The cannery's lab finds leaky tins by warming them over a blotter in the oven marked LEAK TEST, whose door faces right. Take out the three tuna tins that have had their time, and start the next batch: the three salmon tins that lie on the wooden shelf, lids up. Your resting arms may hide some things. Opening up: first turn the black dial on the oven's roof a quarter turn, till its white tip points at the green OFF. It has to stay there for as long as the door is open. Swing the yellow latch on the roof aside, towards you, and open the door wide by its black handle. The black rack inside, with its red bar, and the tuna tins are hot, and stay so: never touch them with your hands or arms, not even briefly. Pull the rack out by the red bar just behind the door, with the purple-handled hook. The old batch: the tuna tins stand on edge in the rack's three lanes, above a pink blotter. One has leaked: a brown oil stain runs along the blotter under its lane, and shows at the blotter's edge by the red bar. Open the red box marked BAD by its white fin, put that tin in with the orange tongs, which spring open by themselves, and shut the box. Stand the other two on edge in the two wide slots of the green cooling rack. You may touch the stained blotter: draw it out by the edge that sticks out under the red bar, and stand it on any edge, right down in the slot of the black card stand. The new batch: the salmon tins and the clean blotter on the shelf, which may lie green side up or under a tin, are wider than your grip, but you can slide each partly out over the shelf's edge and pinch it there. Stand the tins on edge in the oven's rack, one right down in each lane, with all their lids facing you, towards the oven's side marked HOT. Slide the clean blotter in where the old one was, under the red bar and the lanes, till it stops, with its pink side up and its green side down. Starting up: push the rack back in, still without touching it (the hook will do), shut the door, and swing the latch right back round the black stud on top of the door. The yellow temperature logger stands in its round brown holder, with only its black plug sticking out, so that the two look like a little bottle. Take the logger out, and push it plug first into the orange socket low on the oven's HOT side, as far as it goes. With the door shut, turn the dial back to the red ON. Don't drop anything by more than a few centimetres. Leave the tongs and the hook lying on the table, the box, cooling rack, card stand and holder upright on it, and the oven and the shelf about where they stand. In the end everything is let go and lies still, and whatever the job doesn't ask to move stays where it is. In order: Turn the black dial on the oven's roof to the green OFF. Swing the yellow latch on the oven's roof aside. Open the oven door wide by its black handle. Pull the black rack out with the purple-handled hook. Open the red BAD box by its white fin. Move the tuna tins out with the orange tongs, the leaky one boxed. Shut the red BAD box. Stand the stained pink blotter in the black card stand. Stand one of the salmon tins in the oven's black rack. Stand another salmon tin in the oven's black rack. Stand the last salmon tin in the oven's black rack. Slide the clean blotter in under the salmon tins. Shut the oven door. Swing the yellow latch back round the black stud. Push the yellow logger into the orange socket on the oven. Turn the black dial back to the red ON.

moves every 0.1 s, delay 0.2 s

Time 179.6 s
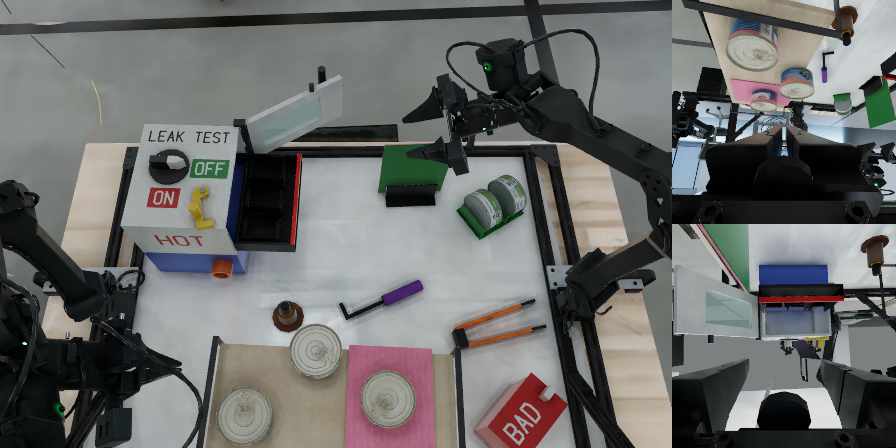C564 R528690385408540496502494400068 L448679284573567508486503599000

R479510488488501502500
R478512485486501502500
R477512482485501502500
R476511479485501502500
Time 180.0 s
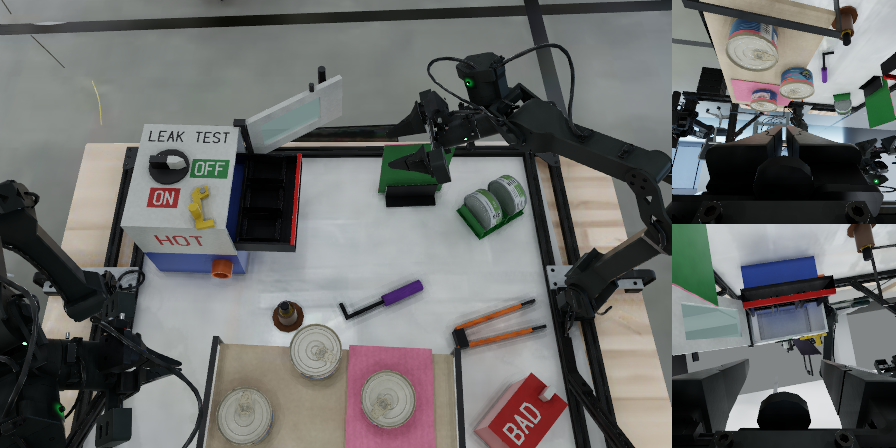C564 R520694381407537491500478402068 L448679284573567508486503599000

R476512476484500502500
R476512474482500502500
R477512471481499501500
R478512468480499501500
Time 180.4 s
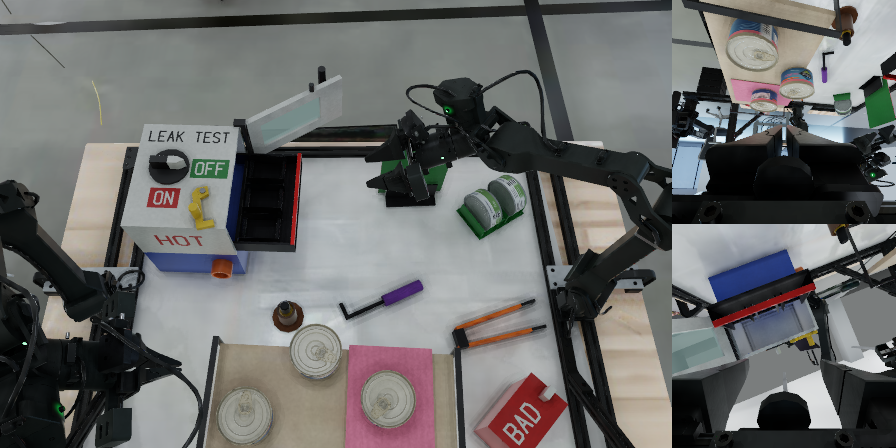C564 R511699371406531485501457410068 L448679284573567508486503599000

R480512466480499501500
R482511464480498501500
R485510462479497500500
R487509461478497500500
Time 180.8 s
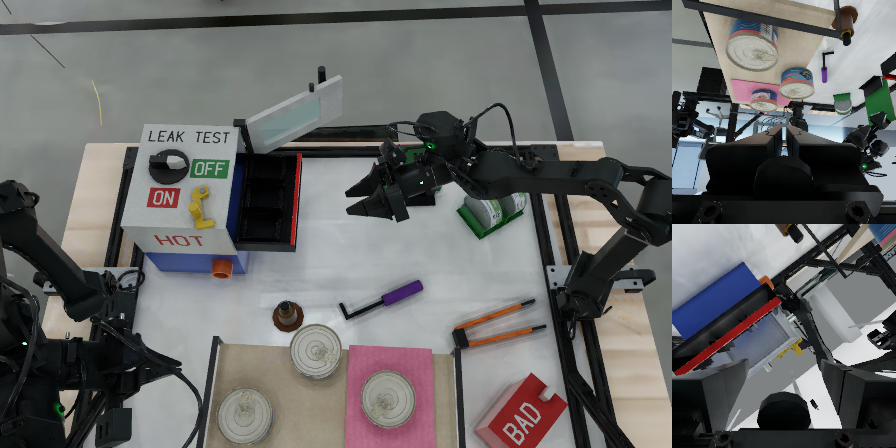C564 R503703358406525476502434425068 L448679284573567508486503599000

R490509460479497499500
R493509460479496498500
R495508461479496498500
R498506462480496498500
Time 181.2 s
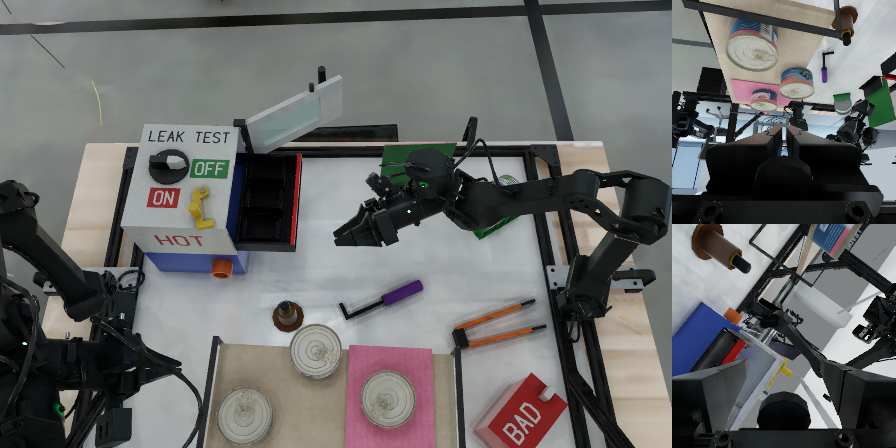C564 R498707341408517466504415447068 L448679284573567508486503599000

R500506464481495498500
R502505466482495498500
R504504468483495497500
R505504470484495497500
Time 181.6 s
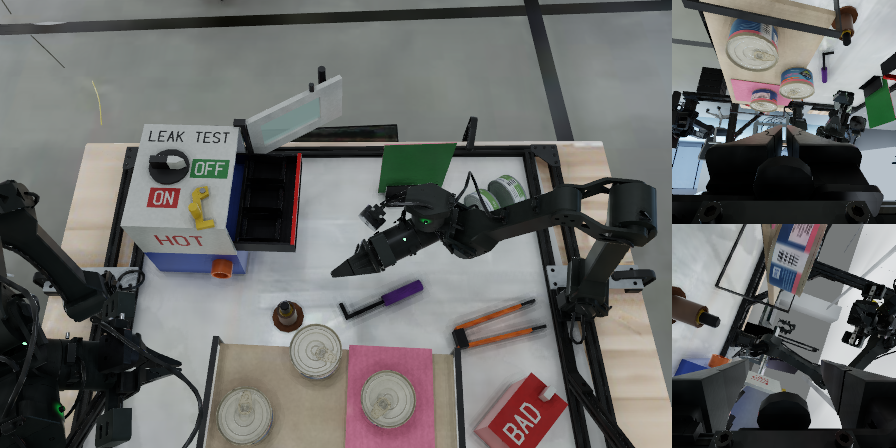C564 R498709327410509457505404472068 L448679284573567508486503599000

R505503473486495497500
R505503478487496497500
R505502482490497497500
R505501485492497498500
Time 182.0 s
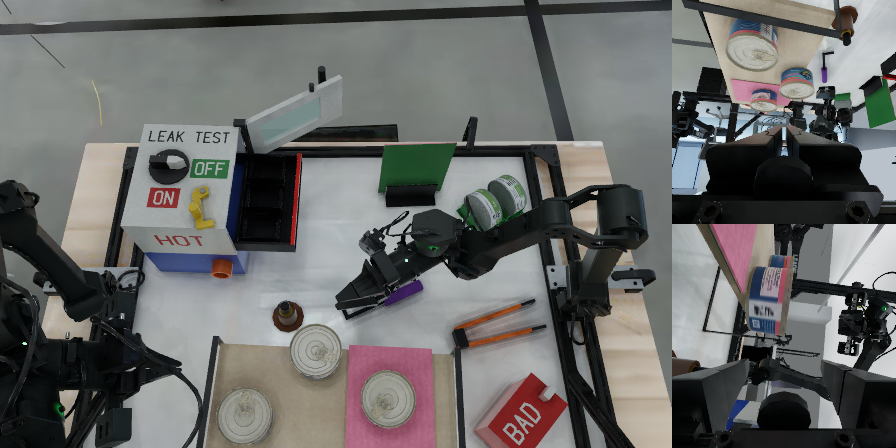C564 R500710315414503450501400492068 L448679284573567508486503599000

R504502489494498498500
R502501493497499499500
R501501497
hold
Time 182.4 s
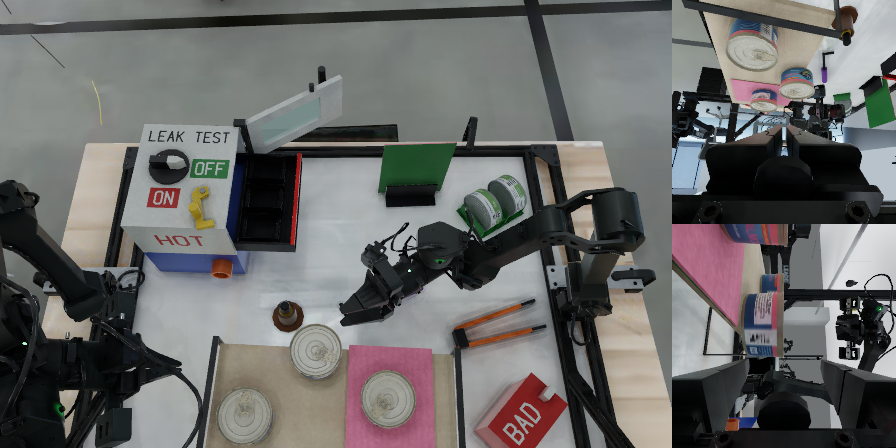C564 R501711311415500448499400500068 L448679284573567508486503599000

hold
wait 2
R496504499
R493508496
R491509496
